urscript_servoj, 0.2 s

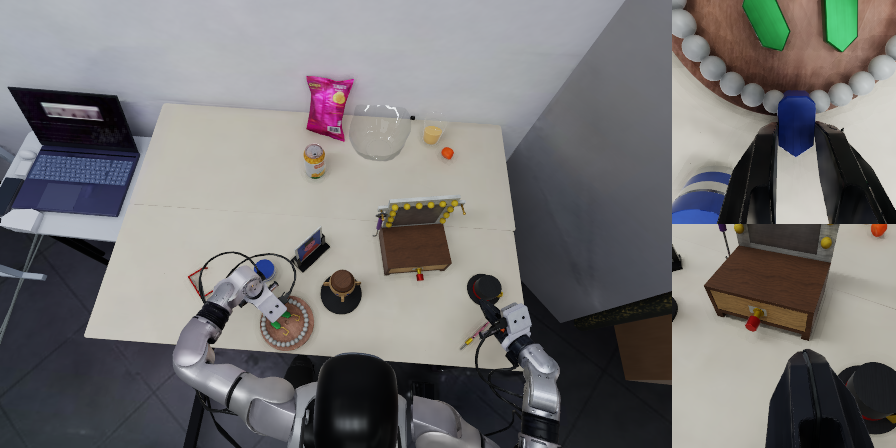R joints 38 -67 -47 -16 62 22 42, 244 -297 173, 80 43 -42, 47 -88 0, 0. L joints -45 77 -49 4 5 -21 -77, 235 232 35, -12 -12 -99, -78 63 2, 20. Camera 56 42 1001, 40 2 -92, 7 -100 1
servoj([0.6628, -1.1688, -0.8171, -0.2768, 1.0907, 0.3903, 0.7304]) # right
rq_move(255) # right
servoj([-0.7769, 1.3378, -0.8523, 0.0704, 0.0894, -0.3731, -1.3483]) # left
rq_move(195) # left

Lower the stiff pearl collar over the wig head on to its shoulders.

servoj([-0.7951, 1.3593, -0.8344, 0.0483, 0.0489, -0.3722, -1.3770]) # left
rq_move(255) # left
